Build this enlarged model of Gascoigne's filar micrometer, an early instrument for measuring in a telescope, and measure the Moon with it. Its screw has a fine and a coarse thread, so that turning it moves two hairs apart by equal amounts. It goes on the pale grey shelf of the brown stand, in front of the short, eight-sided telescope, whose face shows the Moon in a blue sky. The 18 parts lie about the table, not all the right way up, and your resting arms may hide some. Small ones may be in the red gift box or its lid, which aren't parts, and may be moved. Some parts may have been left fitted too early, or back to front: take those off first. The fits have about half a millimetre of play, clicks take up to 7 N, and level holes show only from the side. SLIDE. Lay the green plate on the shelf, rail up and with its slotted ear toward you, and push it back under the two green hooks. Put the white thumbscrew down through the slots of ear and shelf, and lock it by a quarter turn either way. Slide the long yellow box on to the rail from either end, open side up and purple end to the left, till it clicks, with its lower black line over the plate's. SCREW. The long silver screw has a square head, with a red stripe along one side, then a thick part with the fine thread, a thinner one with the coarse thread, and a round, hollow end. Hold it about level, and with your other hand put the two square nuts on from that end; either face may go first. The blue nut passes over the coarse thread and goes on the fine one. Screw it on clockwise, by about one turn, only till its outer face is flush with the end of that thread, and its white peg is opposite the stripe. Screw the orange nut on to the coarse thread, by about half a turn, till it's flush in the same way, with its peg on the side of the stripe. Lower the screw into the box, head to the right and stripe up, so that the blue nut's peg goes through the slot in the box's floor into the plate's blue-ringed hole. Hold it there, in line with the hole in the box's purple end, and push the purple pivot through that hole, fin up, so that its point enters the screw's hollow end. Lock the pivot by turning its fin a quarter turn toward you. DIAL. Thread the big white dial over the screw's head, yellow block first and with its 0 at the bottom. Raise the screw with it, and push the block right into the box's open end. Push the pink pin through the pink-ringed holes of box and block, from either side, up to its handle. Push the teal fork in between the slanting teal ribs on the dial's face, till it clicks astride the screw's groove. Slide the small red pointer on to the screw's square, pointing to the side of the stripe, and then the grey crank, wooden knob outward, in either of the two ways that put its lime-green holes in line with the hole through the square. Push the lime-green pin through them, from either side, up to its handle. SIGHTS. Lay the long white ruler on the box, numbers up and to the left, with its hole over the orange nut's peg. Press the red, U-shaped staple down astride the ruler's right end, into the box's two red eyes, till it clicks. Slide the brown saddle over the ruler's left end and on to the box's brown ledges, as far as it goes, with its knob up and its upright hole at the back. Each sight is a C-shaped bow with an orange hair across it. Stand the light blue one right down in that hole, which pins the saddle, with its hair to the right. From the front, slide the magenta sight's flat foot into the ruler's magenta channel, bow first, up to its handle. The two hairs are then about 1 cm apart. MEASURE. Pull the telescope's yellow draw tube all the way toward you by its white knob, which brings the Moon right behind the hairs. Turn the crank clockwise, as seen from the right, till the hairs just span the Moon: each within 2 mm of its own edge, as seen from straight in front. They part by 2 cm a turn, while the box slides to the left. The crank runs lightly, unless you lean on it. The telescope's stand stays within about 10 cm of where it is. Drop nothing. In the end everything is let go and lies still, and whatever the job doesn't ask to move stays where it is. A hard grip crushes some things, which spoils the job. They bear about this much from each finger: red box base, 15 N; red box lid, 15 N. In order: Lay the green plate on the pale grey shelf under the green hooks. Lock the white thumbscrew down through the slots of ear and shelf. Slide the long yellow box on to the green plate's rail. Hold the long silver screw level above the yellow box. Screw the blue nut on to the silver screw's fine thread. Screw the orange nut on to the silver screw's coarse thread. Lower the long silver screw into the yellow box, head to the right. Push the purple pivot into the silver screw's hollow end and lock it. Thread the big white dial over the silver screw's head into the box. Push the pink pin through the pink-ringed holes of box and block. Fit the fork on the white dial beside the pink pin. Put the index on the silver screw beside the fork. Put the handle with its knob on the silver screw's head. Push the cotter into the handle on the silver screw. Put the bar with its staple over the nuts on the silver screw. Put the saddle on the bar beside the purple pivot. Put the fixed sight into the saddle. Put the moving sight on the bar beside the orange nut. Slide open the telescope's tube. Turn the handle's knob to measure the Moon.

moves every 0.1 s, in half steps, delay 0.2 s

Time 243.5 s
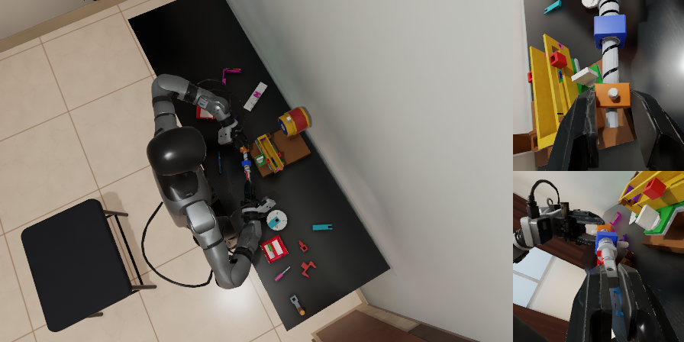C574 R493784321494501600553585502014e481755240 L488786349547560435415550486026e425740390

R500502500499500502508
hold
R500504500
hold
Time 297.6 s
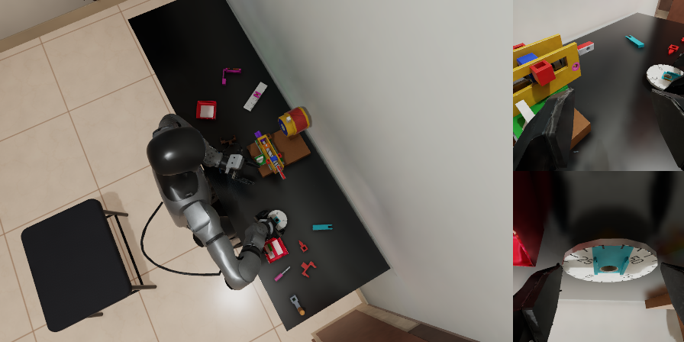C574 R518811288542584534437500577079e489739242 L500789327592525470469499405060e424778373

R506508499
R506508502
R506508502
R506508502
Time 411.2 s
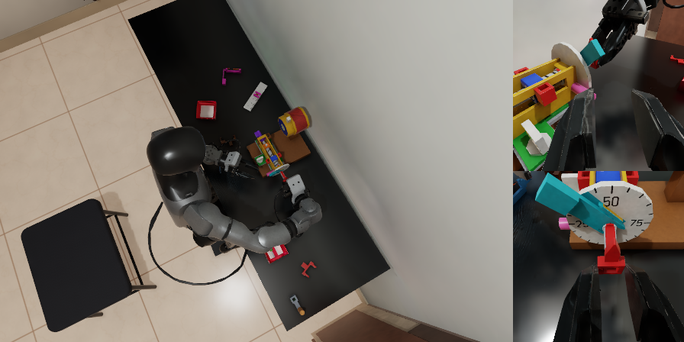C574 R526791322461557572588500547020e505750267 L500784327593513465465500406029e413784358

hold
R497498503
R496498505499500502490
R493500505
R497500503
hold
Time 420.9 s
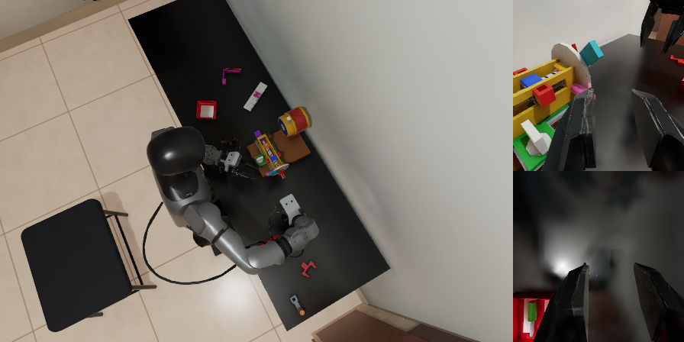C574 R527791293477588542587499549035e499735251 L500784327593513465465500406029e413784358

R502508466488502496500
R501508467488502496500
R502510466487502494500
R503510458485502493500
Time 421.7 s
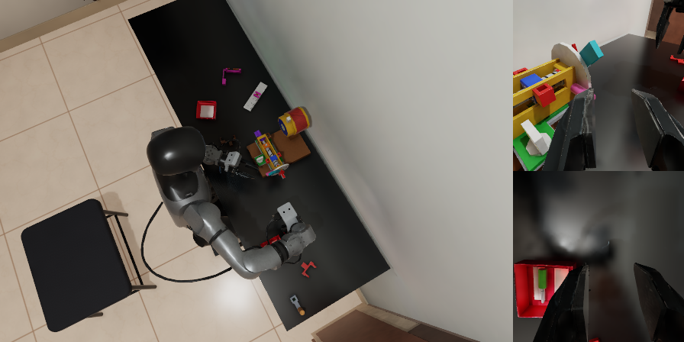C574 R527793283485594529587499549035e496733248 L500784327593513465465500406029e413784358

R502508466488502496500
R500508462487502494500
R501510454485502493500
R502510453484504492500
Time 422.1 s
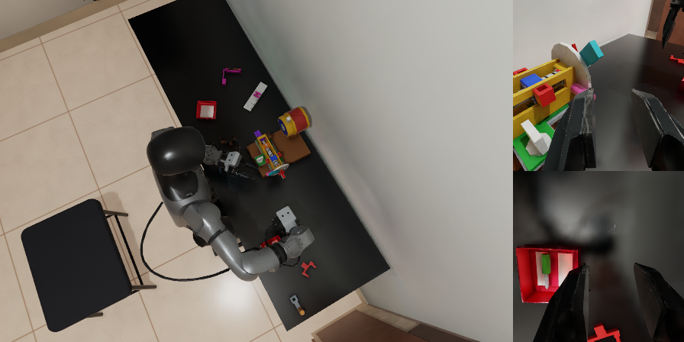C574 R527794277488597522587499550035e495731247 L500784327593513465465500406029e413784358

R502510453484504492500
R502510453482504493500
R501508464488502496500
R500508462488502496500
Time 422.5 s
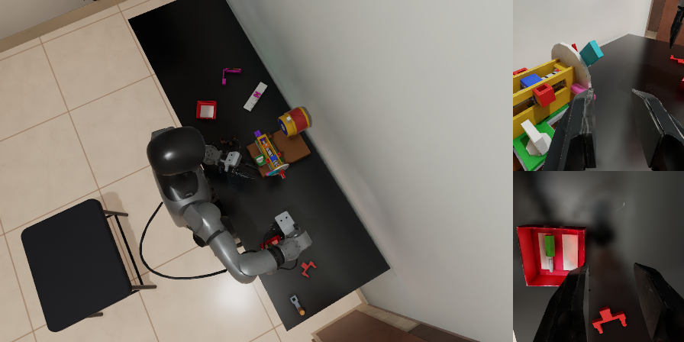C574 R528796272493599515587499550035e493730246 L500784327593513465465500406029e413784358

R501508457487502494500
R499508453482502493500
R501508452482502493500
R500508449482504493500
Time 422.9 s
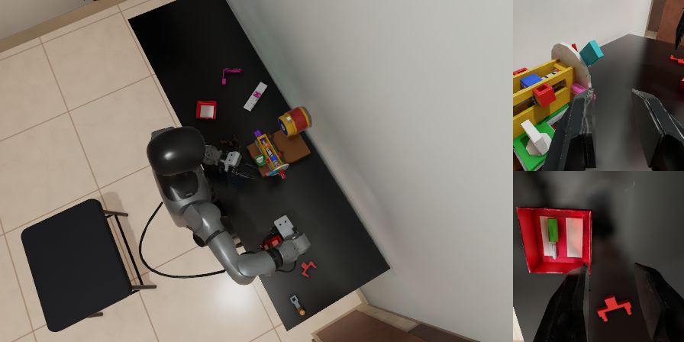C574 R528797268496599510586499550035e492729245 L500784327593513465465500406029e413784358

R500510449482504493500
R500508462487504494500
R500506462487502494500
R500506456485502493500
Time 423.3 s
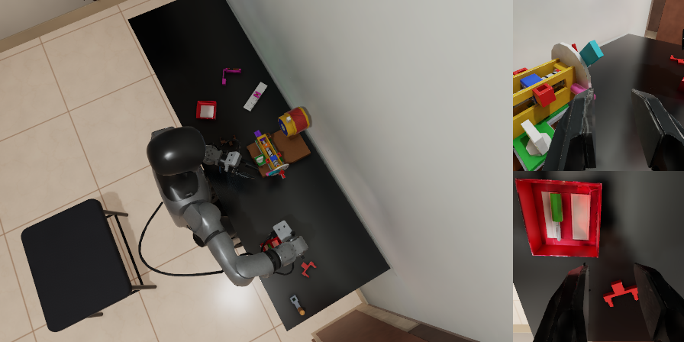C574 R528798262500600502586499550035e491728244 L500784327593513465465500406029e413784358

R500508449482504493500
R499508448482504493500
R499508448482504493500
R499506448481502492500
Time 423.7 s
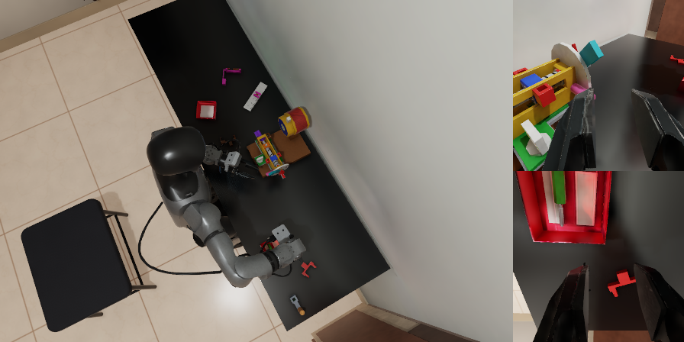C574 R529799257504600495586498551035e490728244 L500784327593513465465500406029e413784358

R500506459487502494500
R499504458487502494500
R499506453484504495500
R497506446482504493500
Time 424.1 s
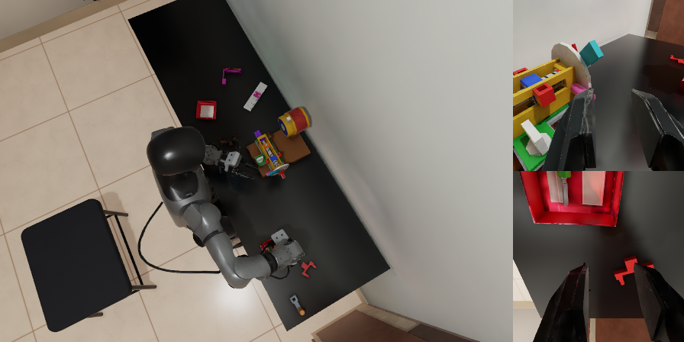C574 R529800253508599490586498551035e489727243 L500784327593513465465500406029e413784358

R497506446481504492500
R497506446481502492500
R499504445481502492500
R498504455485502496500
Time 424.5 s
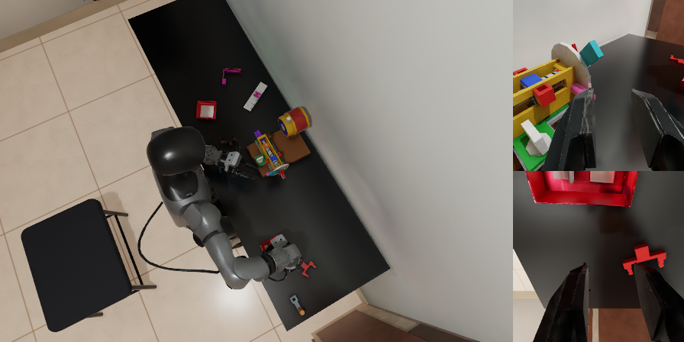C574 R529801247513597482586498551035e488727243 L500784327593513465465500406029e413784358

R498502455485504496500
R498504452484504495500
R497506446481504492500
R496504445479502494500
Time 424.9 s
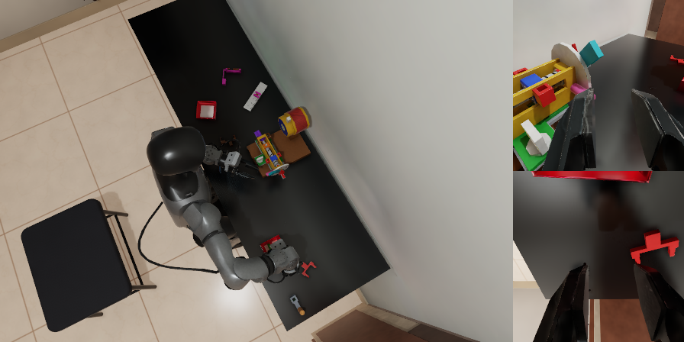C574 R530802242516596476586498551035e488727243 L500784327593513465465500406029e413784358

R496504448481502495500
R496502451484502495500
R497502453484502495500
R495502455485502496500
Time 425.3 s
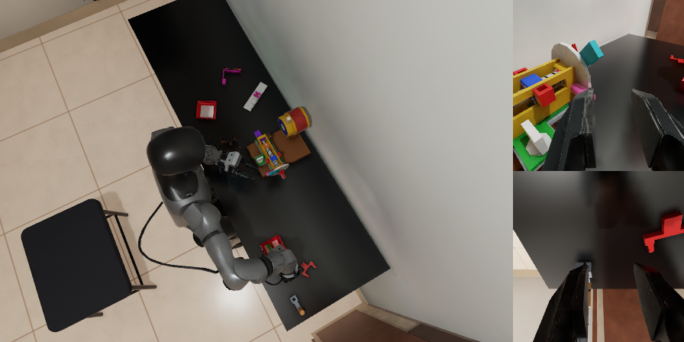C574 R530803237520593469586498551035e488727242 L500784327593513465465500406029e413784358

R497502456485502496500
R494504459487502497500
R496502461487504497500
R493502464487504497500
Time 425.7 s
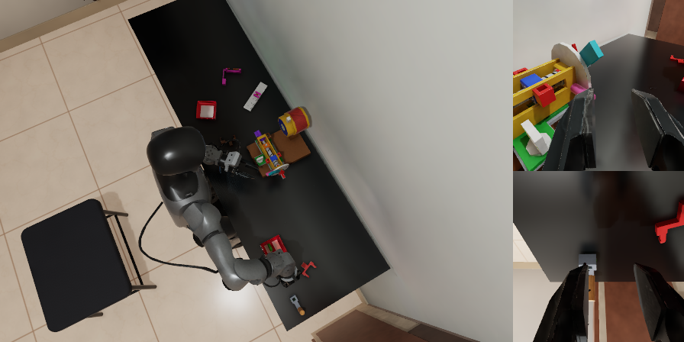C574 R530803233523591466586498552035e488727242 L500784327593513465465500406029e413784358

R493502464487502497500
R492502465488502498500
R493502471490502500500
R493502471490502500500
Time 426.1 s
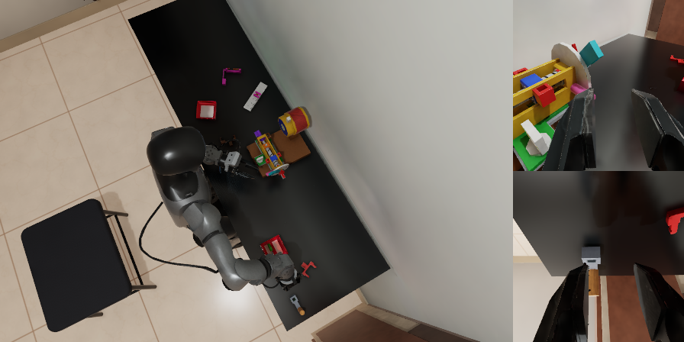C574 R531803230525589462586498551035e488728242 L500784327593513465465500406029e413784358

R492500468490502500500
R494500467488502498500
R494500467488502498500
R494500467488502498500
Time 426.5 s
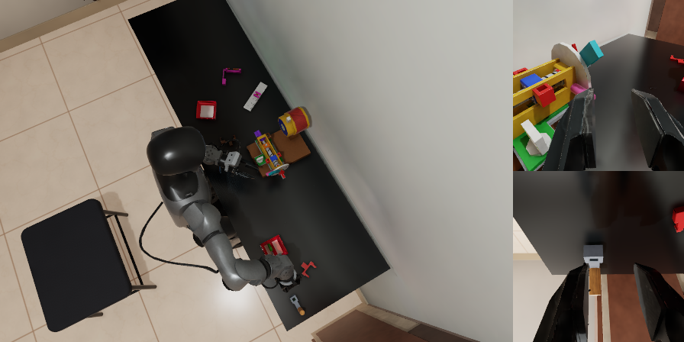C574 R531804229526588460586498551035e488728242 L500784327593513465465500406029e413784358

R492500468490502500500
R492500468489502501500
R491502467489502501500
R491502467490502500500
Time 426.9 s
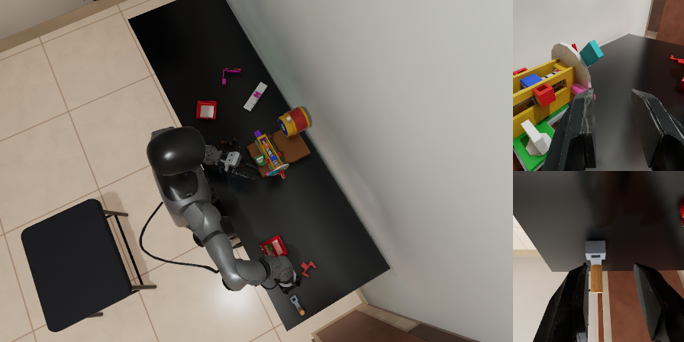C574 R531804227527587458586498551035e488729242 L500784327593513465465500406029e413784358

R491500470490502500500
R493498474492502501500
R493498477492502501500
R492498478493502502500
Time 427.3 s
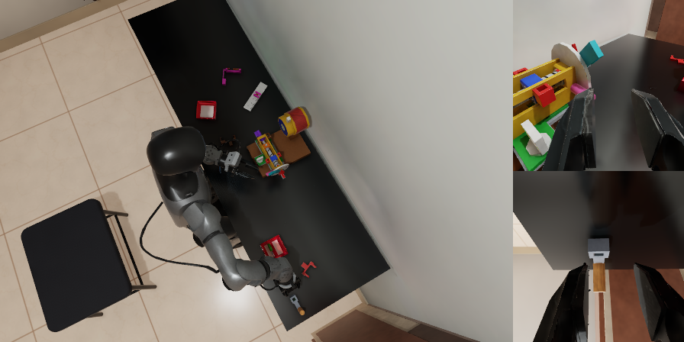C574 R531804226528585456586498551035e488729242 L500784327593513465465500406029e413784358

R491498480493502502500
R491498480493502502500
R492498481494502501500
R496498486
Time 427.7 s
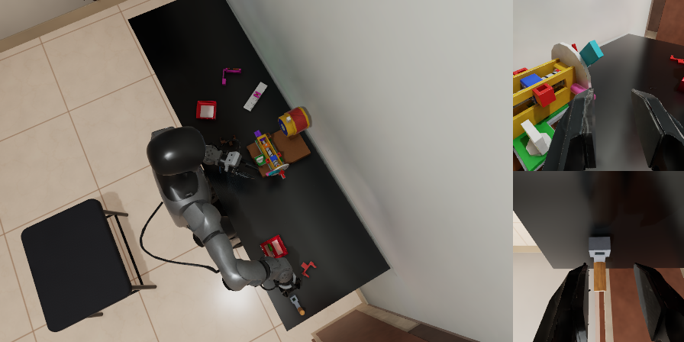C574 R531805225528585456586498551035e488729242 L500784327593513465465500406029e413784358

R499498492
R501496496
hold
hold
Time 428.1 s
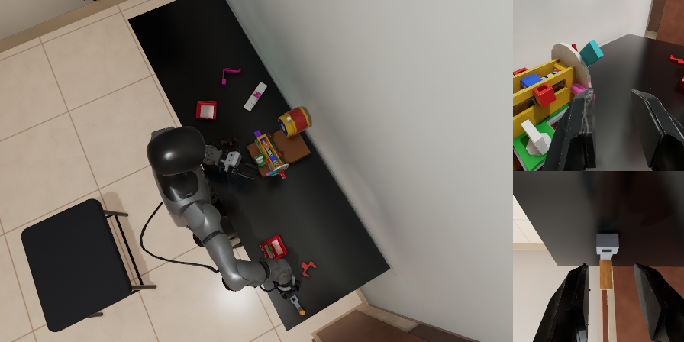C574 R530804223527584454586500551035e488729242 L500784327593513465465500406029e413784358

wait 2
R503510497
R502516494
R505522491
R504522495
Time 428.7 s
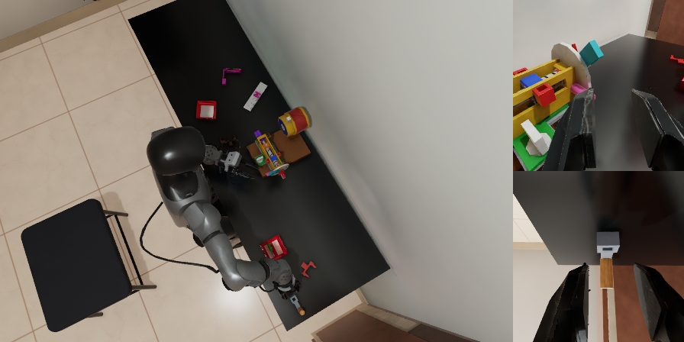C574 R530805222528584453586500551035e488730242 L500784327593513465465500406029e413784358

R504522495
R504520495
R503520497
R503516497
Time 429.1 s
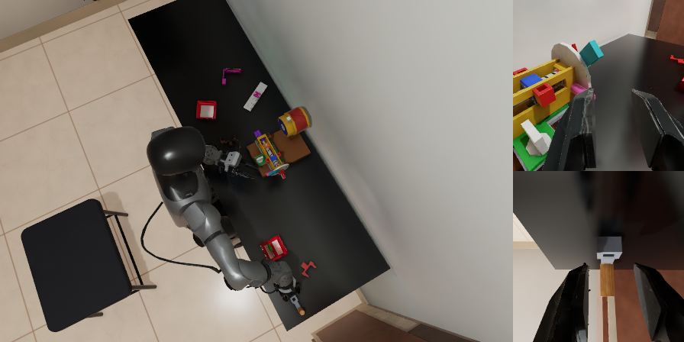C574 R531808221528584453586500551035e489732242 L500784327593513465465500406029e413784358

R498512499
R498512499
R498512499
R501514498
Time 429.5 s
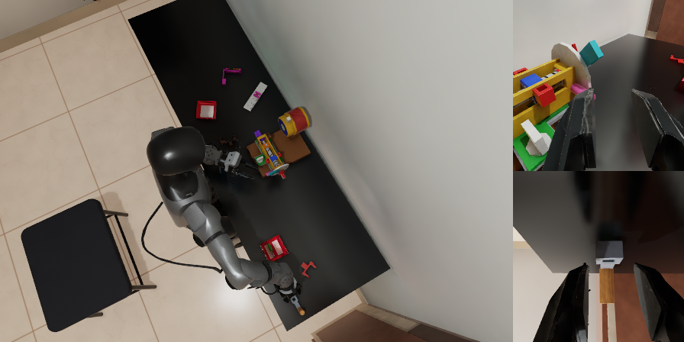C574 R532810220528584453586500551035e490734243 L500784327593513465465500406029e413784358

R501514498
R498514499
R500514497
R500514497
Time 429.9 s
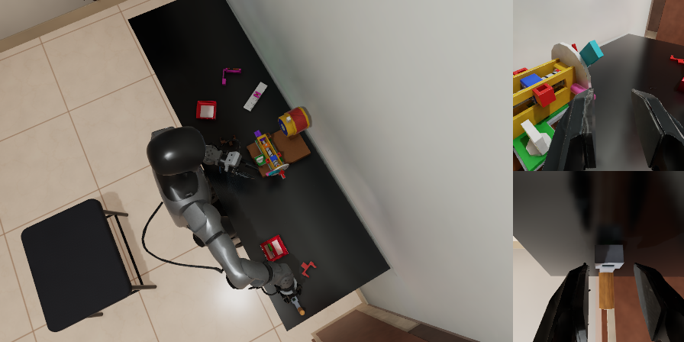C574 R532811219528584453586500552035e490735243 L500784327593513465465500406029e413784358

R500514500
R500514497
R500514497
R500514497
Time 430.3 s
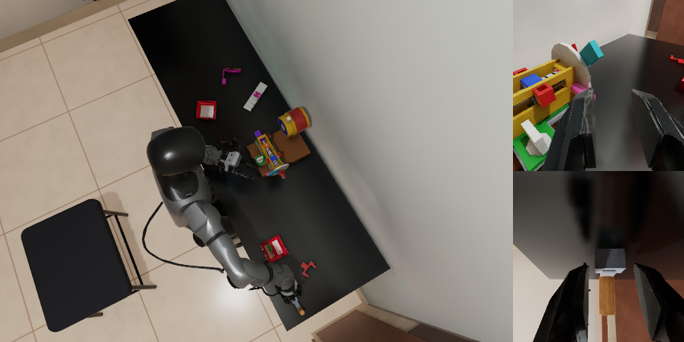C574 R533812218528584453586500552035e491737243 L500784327593513465465500406029e413784358

R498510499
R497508500
R496506502
R496506502
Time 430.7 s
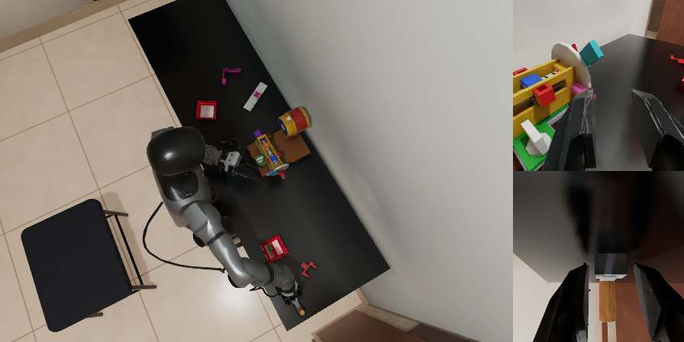C574 R533814218528584453586500551035e491738243 L500784327593513465465500406029e413784358

R496506505
R497506503
R497504503
hold
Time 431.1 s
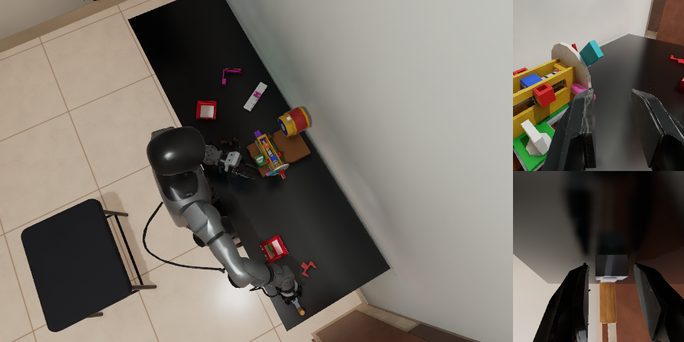C574 R533814218528584453586500551035e491738244 L500784327593513465465500406029e413784358

hold
hold
R500502500500500500464
R500500500500500500464
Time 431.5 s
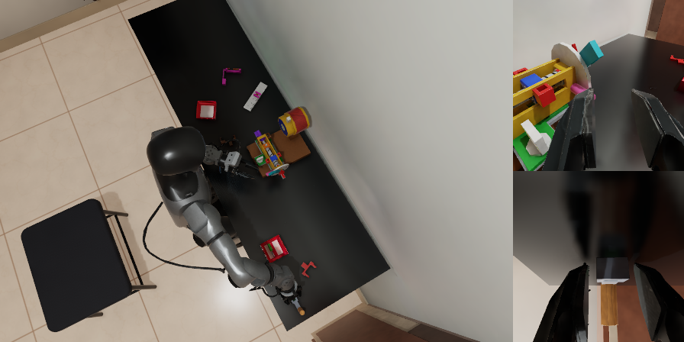C574 R533814218528584454586500551035e491738244 L500784327593513465465500406029e413784358

R500500500500500500478
R500500500500500500479
R500500500500500500479
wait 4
R500488500
R500476500
R502466501
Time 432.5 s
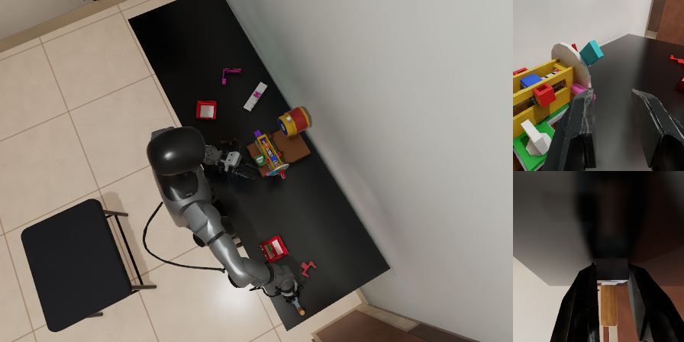C574 R533814218528584454586500551022e491738243 L500784327593513465465500406029e413784358

R501462498
R503462500
R503472503
R505474507502498501490
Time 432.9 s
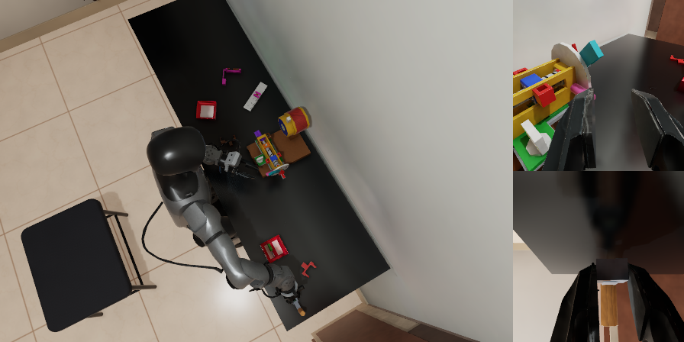C574 R532809218528584454586499551022e490734243 L500784327593513465465500406029e413784358

R503472513
R504464514504498501490
R503464515
R504472514504498501490
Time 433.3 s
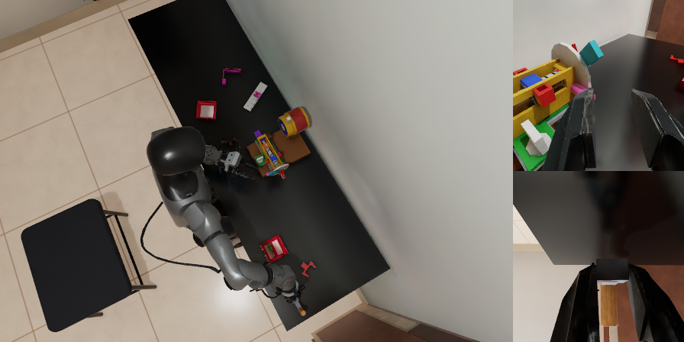C574 R532805219527585455586500550022e489731242 L500784327593513465465500406029e413784358

R502482520506500502490
R503486528510500503490
R503486534512500504490
R502486535512500504490
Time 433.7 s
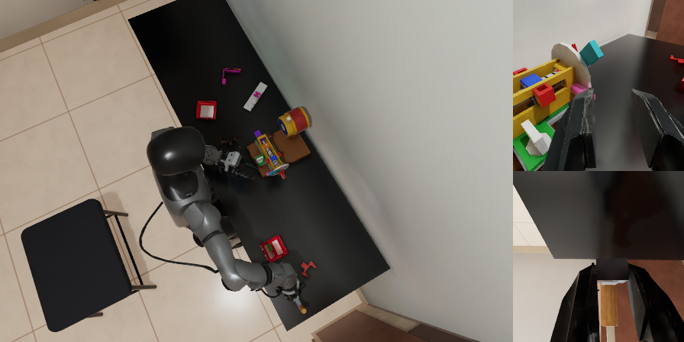C574 R532801222525587458586500551022e487728242 L500784327593513465465500406029e413784358

R501488537512500504490
R502488533512500504490
R503490534512500504490
R503490534512500504490
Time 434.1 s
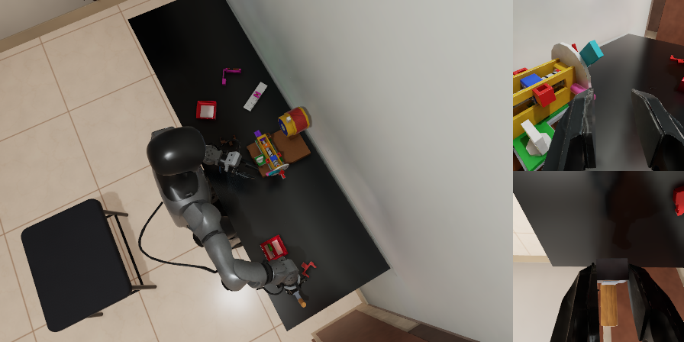C574 R532800227522590463586500551022e487727242 L500784327593513465465500406029e413784358

R505490535512500504490
R505492538513500503490
R504492539515500504490
R503494541515500504490
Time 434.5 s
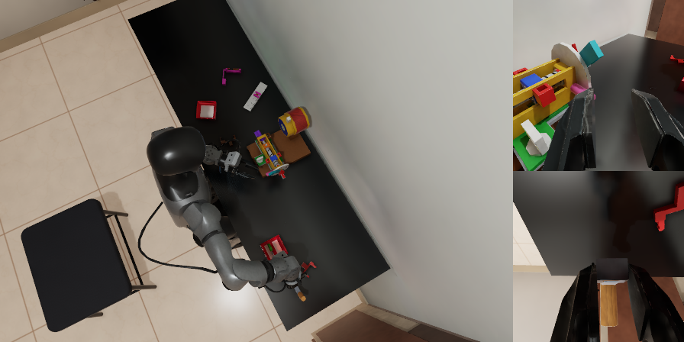C574 R532799233518594470586500550022e487726242 L500784327593513465465500406029e413784358

R503494541513498506490
R504494542512498504490
R505496545515498504490
R505494545515500504490
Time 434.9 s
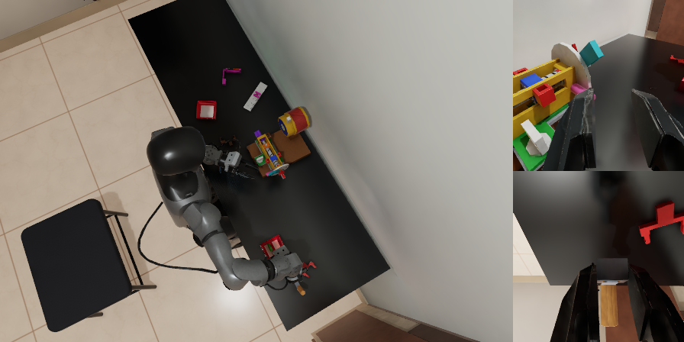C574 R531798239514596476587500550022e488726243 L500784327593513465465500406029e413784358

R505494545516498505490
R505494545515498504490
R506494543515498504490
R504492542515500504490
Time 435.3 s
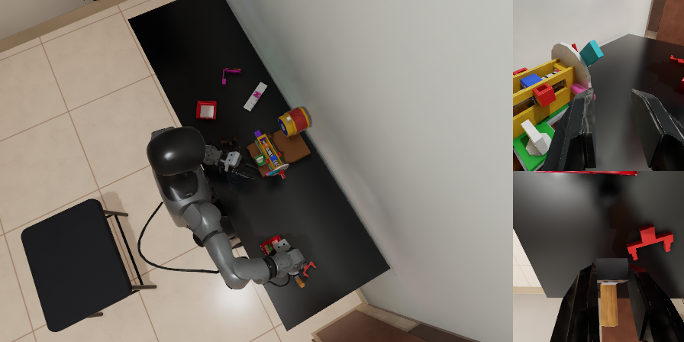C574 R531798245510598483587500550022e489727243 L500784327593513465465500406029e413784358

R505492545515500504490
R506492543515500504490
R506492546515498504490
R505492545515498504490
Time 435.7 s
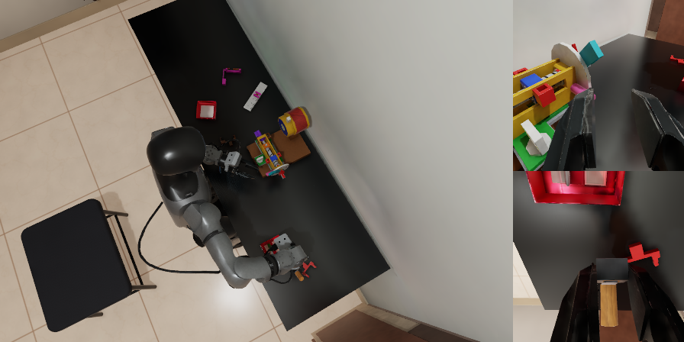C574 R530798251506599490587500549022e489727244 L500784327593513465465500406029e413784358

R505492545516498503490
R506492546516500503490
R506490546515500504490
R506490546515498504490
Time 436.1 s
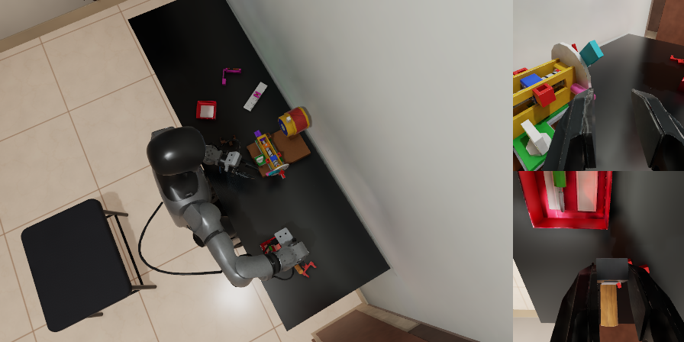C574 R530798256502600496587500549022e491728244 L500784327593513465465500406029e413784358

R506490543515498504490
R507490545516500503490
R505488548517500504490
R505488548517500504490
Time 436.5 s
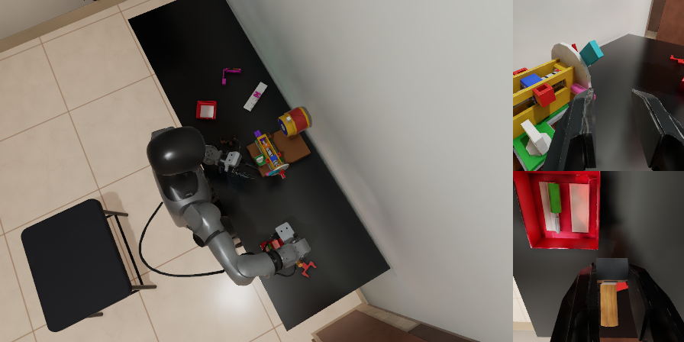C574 R530797261498600502587501549022e492729245 L500784327593513465465500406029e413784358

R505488548517498504490
R506490546516498503490
R506488546516498503490
R505488548516498503490
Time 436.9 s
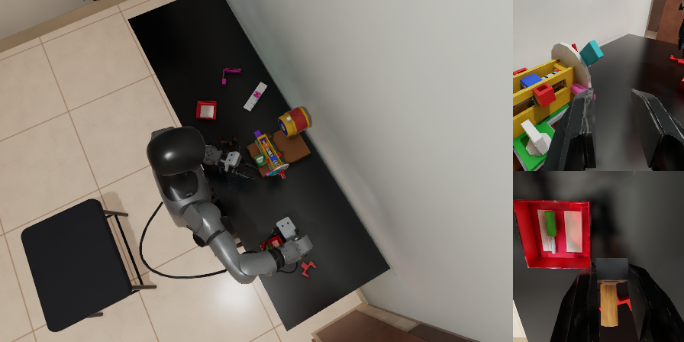C574 R529797267494599510588500548022e493731246 L500784327593513465465500406029e413784358

R506486549516500503490
R506488549517500504490
R506486549517500504490
R505486548517498504490
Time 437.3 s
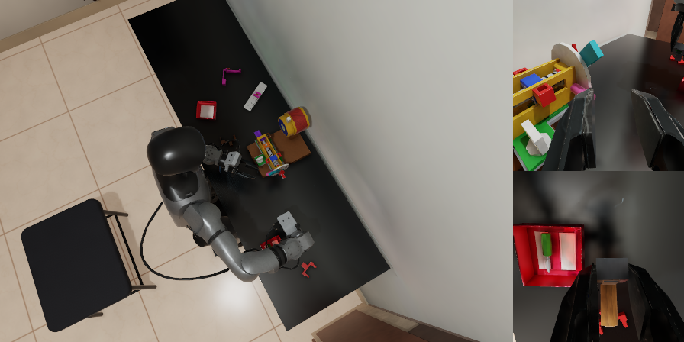C574 R529797273490598517588500548022e495732247 L500784327593513465465500406029e413784358

R505484548516498503490
R505486548516498503490
R505486548516498503490
R505486548517500504490
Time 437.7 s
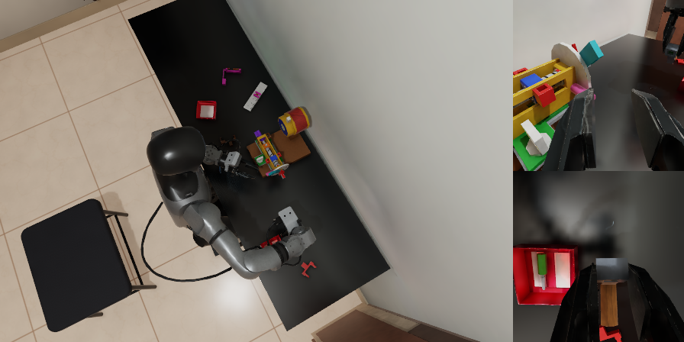C574 R529796280486596524588501548022e497734249 L500784327593513465465500406029e413784358

R506484549517500504490
R506484549517500504490
R505482551517498504490
R505482548517498504490
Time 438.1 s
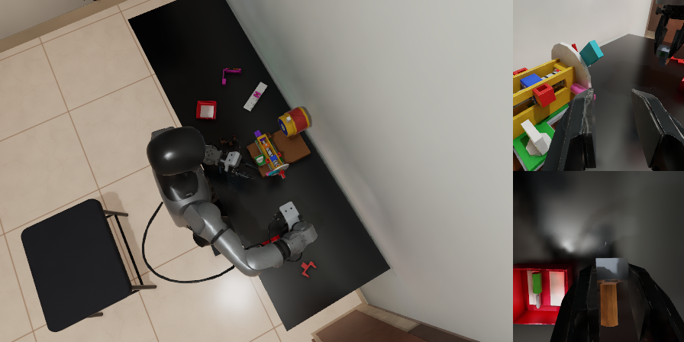C574 R528796285483594530588501547022e498735250 L500784327593513465465500406029e413784358

R505482548519498502490e508518509
R505482548519500502490
R505482551519500502490
R508480548517498501490
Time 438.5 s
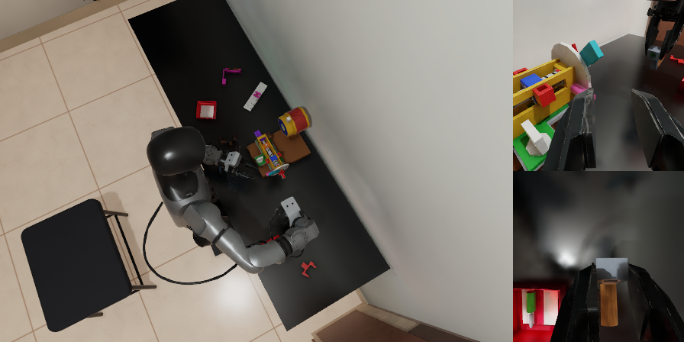C574 R528796291479590537588502547022e500738252 L500784327593513465465500406029e413784358

R505482551517498504490
R505480551519498502490
R504480549519498502490
R503478547519500502490
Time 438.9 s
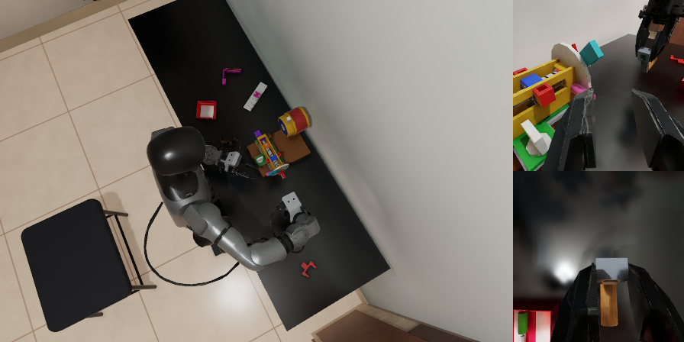C574 R528796298475586544588502547022e501741254 L500784327593513465465500406029e413784358

R504478549519498502490
R502478551519498502490
R504478552519498502490
R504478549519498502490
